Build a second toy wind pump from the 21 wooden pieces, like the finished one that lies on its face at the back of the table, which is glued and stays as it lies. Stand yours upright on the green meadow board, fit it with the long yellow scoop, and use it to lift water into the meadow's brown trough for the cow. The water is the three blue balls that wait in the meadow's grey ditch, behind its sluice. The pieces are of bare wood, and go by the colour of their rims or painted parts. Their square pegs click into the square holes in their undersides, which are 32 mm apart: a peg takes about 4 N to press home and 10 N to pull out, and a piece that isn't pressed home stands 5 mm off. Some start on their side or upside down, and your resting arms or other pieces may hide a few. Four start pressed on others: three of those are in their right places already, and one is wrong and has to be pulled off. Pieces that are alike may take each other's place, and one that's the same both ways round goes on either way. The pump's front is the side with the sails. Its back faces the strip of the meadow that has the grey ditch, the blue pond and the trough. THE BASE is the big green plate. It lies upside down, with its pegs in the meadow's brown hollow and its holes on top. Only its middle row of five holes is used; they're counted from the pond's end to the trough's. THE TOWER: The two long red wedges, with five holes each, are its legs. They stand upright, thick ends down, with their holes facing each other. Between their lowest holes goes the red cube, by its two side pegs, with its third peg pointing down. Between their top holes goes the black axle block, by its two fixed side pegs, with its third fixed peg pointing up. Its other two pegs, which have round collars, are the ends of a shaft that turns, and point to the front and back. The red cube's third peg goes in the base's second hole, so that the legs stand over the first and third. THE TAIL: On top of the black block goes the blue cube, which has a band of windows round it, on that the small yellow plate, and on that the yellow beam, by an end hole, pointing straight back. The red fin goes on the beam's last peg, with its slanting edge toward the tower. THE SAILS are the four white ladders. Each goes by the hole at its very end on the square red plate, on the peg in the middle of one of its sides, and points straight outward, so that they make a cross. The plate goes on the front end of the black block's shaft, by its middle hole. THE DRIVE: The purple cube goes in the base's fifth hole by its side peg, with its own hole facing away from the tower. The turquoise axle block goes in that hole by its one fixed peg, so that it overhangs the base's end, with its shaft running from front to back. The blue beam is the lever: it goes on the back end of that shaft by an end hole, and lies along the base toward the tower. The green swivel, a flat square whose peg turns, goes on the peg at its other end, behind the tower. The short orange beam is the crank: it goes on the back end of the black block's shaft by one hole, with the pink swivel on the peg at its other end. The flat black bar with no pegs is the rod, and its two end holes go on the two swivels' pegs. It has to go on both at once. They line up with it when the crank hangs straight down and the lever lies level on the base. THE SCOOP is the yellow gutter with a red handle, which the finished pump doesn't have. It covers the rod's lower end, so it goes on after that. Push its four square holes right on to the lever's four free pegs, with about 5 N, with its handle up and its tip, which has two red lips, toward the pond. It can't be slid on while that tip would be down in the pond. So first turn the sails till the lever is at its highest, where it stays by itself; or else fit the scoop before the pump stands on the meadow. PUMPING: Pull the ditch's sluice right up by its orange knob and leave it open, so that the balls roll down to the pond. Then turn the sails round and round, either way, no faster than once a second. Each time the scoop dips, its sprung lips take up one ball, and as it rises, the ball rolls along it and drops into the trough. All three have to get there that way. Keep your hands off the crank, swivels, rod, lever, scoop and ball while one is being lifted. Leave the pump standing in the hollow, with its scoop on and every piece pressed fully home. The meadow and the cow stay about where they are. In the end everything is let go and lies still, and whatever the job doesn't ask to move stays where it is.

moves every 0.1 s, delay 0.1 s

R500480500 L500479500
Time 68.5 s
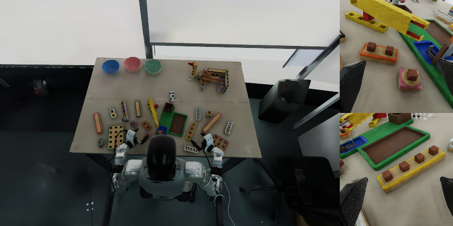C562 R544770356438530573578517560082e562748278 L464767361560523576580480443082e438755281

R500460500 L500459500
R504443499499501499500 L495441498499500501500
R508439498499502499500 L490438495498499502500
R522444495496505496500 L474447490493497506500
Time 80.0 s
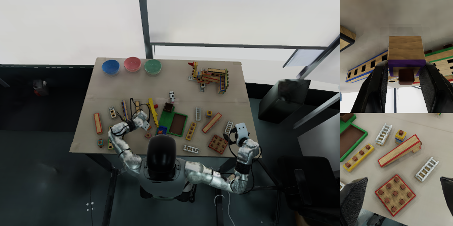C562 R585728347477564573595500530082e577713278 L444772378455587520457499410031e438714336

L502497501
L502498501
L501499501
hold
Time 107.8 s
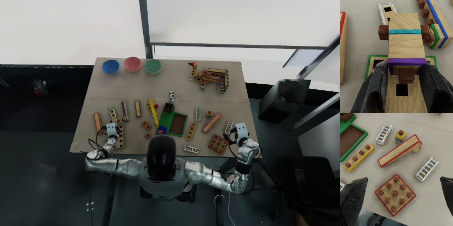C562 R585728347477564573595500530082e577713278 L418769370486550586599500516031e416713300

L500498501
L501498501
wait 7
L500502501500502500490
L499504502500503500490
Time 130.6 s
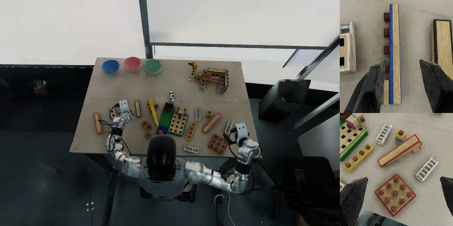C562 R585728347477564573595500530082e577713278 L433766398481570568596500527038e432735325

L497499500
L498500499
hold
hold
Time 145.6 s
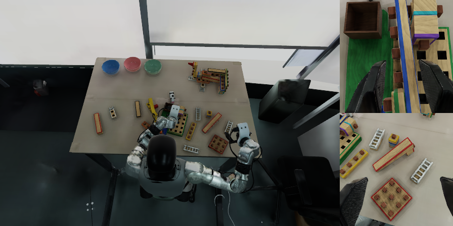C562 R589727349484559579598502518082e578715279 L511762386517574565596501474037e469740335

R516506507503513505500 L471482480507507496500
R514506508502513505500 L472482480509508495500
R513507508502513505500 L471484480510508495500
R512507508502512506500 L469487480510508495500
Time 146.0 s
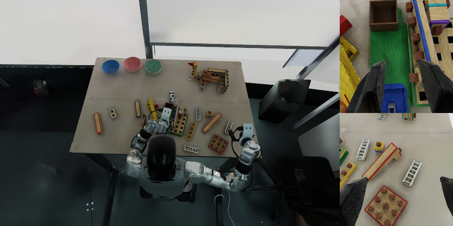C562 R595729352495555583600507502082e578719281 L499758380524568569595500468037e459746331

R508507505501508504500 L481489486507507496500
R505509506500508504500 L481490486507507496500
R504512509500510505500 L475493485507507495500e462501478
R504514512501511506500 L465493482508507496500e453500468
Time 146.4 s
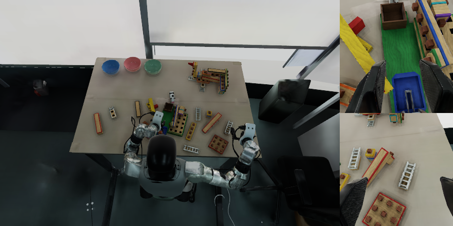C562 R598731354502552585599513490082e578722284 L489756375532561572592499460037e448749324

R503512508499508504500 L478491488507505496500
R499516510498507504500 L480491488508505495500
R495520514498509505500 L472493487508505495500
R493524518498510507500e495516514 L460493485510505497500e465492449
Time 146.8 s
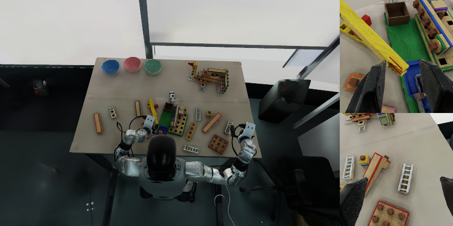C562 R600736358509552585595520478082e577727288 L480755370541554573588496453037e435749314

R494519511497506504500e498507505 L472490492509504498500e475490464
R489519513497505504500 L473487493510504497500
R484522518498505505500 L471489490510505496500
R478527522497505506500 L459491486511504497500
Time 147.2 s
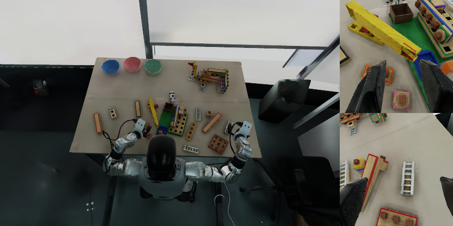C562 R598744363514555582591526467082e575732293 L469755365548547574585495448037e427746299

R484519514496503503500 L471488493510503498500
R481516515496502502500e495507509 L470487493510504499500
R476515517496502502500e494507511 L466491489509505499500
R469518523497502504500 L457494485510504499500
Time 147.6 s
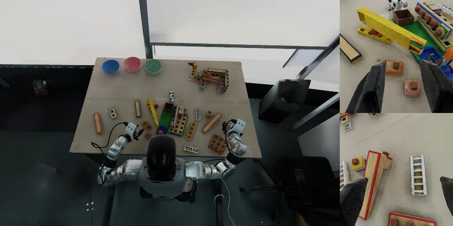C562 R592752369517560578588527460082e572738299 L460752361556537575581496442037e424743286

R476511517498500503500 L468493491509503500500
R475509516497499501500 L481495496505501501500
R469509518496499501500 L492499498
R462510521496499502500 L494502498
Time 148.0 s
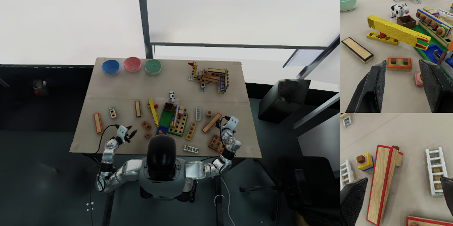C562 R584757375516564575586529457082e568741304 L453749360559529575579499439037e425742280

R461508520495498500500e487505519 L495503498
R460506519496497499500e487503518 L495503498
R458504520496496499500 L495503498
R457503519497496499500 L496502499
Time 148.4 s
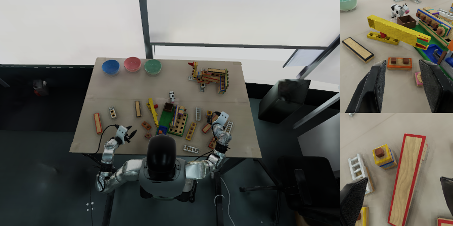C562 R572761382515569571585527456082e563744312 L452750359558529576579499439037e425742280

R457502517497495498500 L497501499
R457502516497495497500
R457500515498495495500
R456499514498495494500
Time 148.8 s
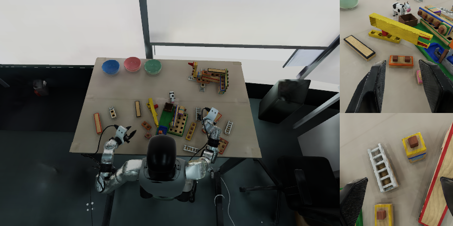C562 R558763387512572568587525458082e556745318 L452750359558530576580500440037e425742279

R457497513499494493500
R456495513500493492500
R456495511500493491500
R455494511501493491500
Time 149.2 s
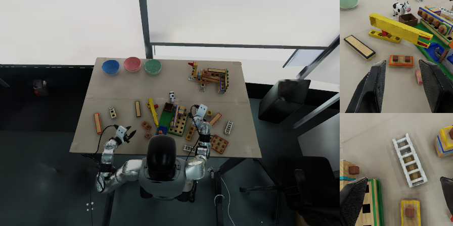C562 R544764391514574566591517462082e548745324 L452750359558530576580500440037e425741279

R455494510501493491500
R458493510501493491500
R462493509502493492500
R468493508502494493500
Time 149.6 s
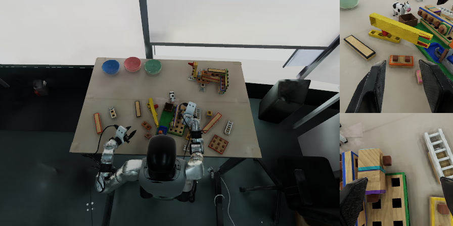C562 R531764395515574565594509468082e541744328 L452750359558530576580500439037e425741279

R474495508502495494500
R479496510503496495500
R482496510503496496500
R483495509503496497500
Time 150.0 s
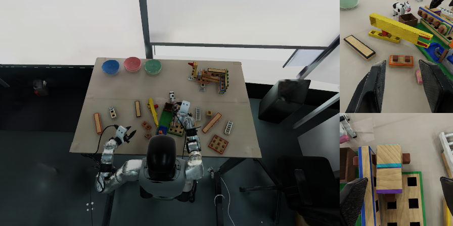C562 R526766397518574565595503470082e537742330 L452750359558530576580500439037e425741279

R484494509503496497500
R485494508503496498500
R485494508503496498500
R485495507503496497500
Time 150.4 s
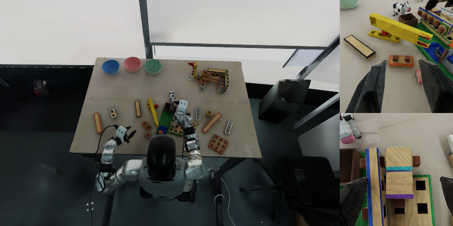C562 R524767398518574564596502471082e536740331 L452750359558530576580500439037e425741279

R486492507504496498500
R488490506504496498500
R489489505504497499500
R490488505504497499500
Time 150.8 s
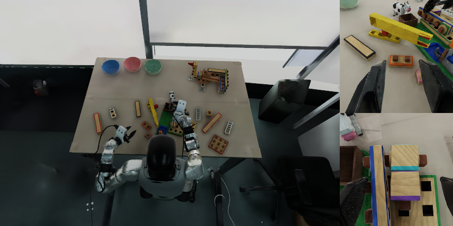C562 R523768399519574564596500472082e535740332 L452750359558530576580500440037e425741279

R490488504504497499500
R490488504504497499500
R493491503503498500500
R496494502
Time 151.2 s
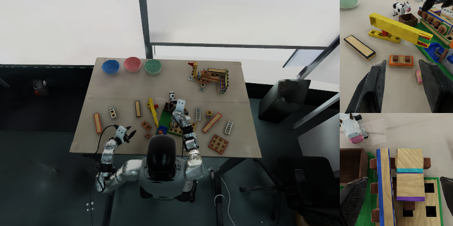C562 R521766400518573566597501474082e534739332 L452750359558530576580500440037e425741279

R497497501
R498498501
R499499500
hold
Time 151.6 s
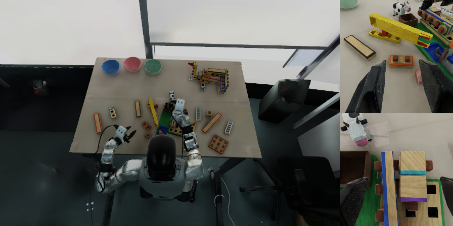C562 R520765400517572567597501474082e534739332 L452750359558530576580500440037e425741279

hold
hold
R501503502500499500500
R502505504
R504507505
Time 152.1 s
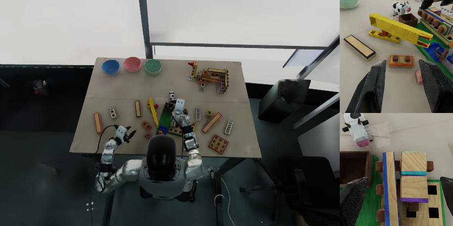C562 R520766401516572567597501475082e534739333 L452750359558530576580500440037e425741279

R505506505500500498500
R505506506
R504506506
R504506507
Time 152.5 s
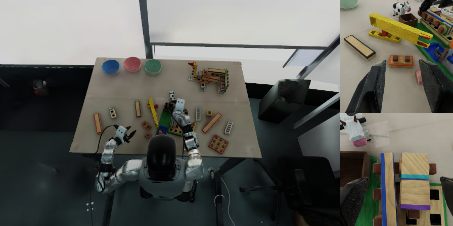C562 R521768402516572567597500476082e534738333 L452750359558530576580500440037e425741279

R504506506
R505506506
R504504505
R504505505
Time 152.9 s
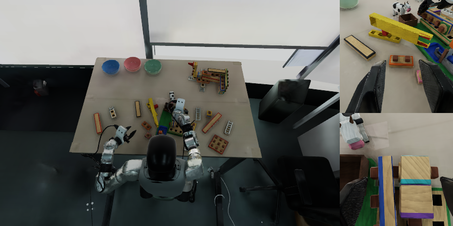C562 R521770404517572567597500476082e534737334 L452750359558530576580500440037e425741279

R503506505
R500500500
R500500500
hold
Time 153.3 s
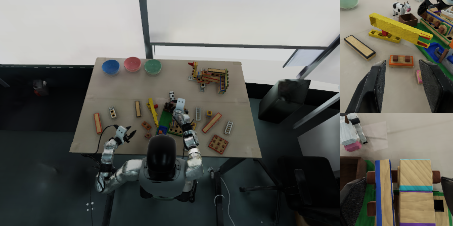C562 R521770405517572568597500476082e533736334 L452750359558530576580500440037e425741279

hold
hold
hold
hold
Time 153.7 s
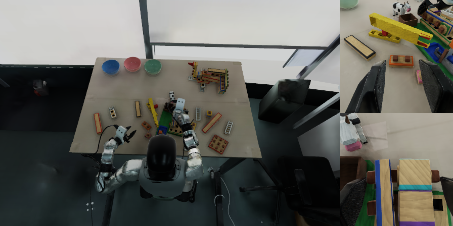C562 R522771405517572567597500475082e533737334 L452750359558530576580500440037e425741279

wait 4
R498491492
R497483484
R497482483
R499487488501499502500
R500494494
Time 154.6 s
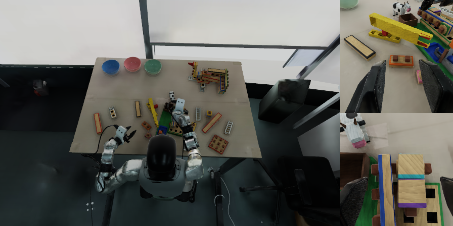C562 R521765401517571568597500476082e534739333 L452750359558530576580500440037e425741279

R501499497
R502501498
R502502498
R502502498
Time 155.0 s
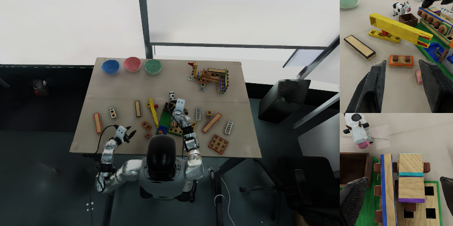C562 R521764401516570569597501476082e535739332 L452750359558530576580500440037e425741279

R502503498
R501502499
hold
hold
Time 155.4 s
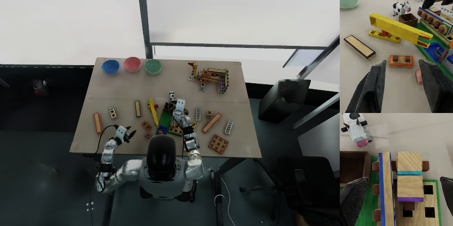C562 R521765400516571568597501476082e535740332 L452750359558530576580500440037e425741279

hold
R500503502
R500505504
R501506506500499499500
R501504507
R500502506
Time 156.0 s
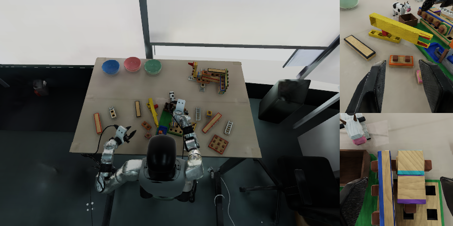C562 R521767401516572567597501476082e535739332 L452750359558530576580500440037e425741279

R500502506
R501503506
R501504507
R501504507
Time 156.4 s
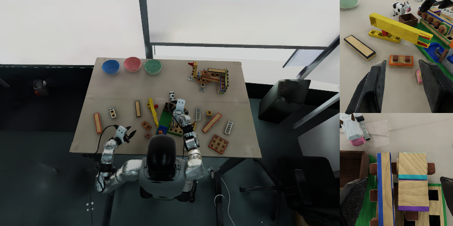C562 R521769403515572567597501477082e535738333 L452750359558530576580500440037e425741279

R501504508
R501502506
R501502506
R500503507
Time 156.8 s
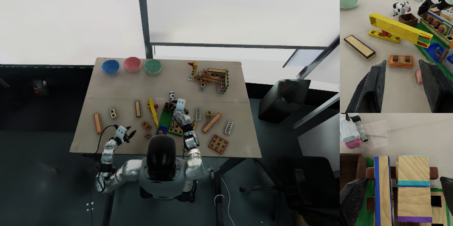C562 R522771404516572567597501476082e534737334 L452750359558530576580500440037e425741279

R501503508
R501503507
R500503506
R500501505
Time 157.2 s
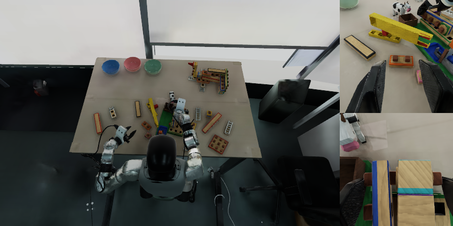C562 R522773406516572567597501476082e533736335 L452750359558530576580500440037e425741279

R500500503
R499498502
R499497502
R499497502
